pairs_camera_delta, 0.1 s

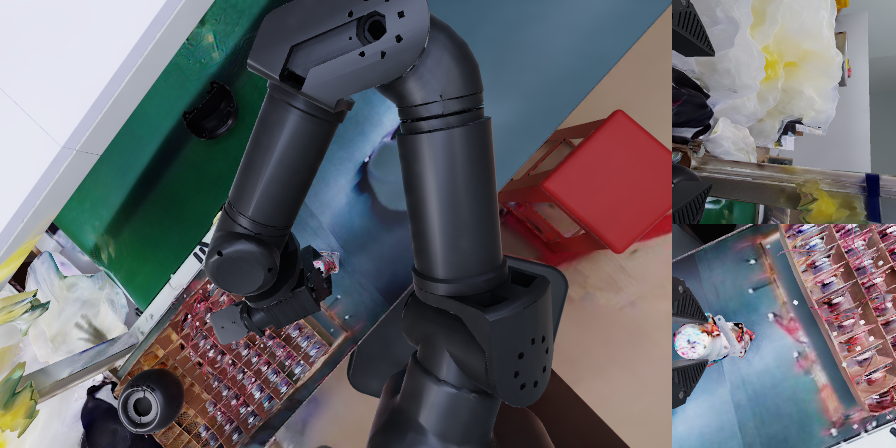R -32 84 726, 17 -3 98, -43 -90 5, 34. L -429 555 709, -80 -46 38, 47 -88 -8, 108. Camera 853, -17 2 -99

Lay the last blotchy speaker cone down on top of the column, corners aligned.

R: position x=-1 y=+1 z=+6 rotation rx=+0.0 ry=+0.1 rz=+0.0 grip=-34
